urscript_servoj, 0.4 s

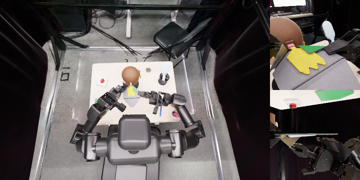R joints -2 -43 16 -108 41 -50 8, 372 -58 201, 28 96 0, 1 0 100, 2. L joints 0 32 -17 -143 -52 3 -64, 413 59 240, 66 -60 -45, -34 30 -89, 0. Camera 25 1 1270, 33 -2 -94, -4 -100 1
servoj([-0.0364, -0.7456, 0.2845, -1.8778, 0.7139, -0.8725, 0.1405]) # right
rq_move(250) # right
servoj([-0.0010, 0.5634, -0.2967, -2.4952, -0.9066, 0.0473, -1.1149]) # left
rq_move(255) # left

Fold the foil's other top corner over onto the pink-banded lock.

servoj([-0.0361, -0.7457, 0.2849, -1.8778, 0.7151, -0.8723, 0.1418]) # right
rq_move(255) # right
servoj([-0.0411, 0.5297, -0.3860, -2.5152, -0.9722, 0.0978, -1.2229]) # left
